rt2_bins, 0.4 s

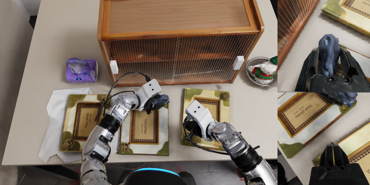R 284 -76 59, 35 60 -72, 85 -52 -2, 0. L 382 11 36, 37 -71 -59, -88 -47 1, 35. Camera 2 5 860, 44 10 -89, 11 -99 -6

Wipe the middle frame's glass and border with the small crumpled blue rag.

0 128 128 128 128 128 128 255 103 126 129 128 128 128 255
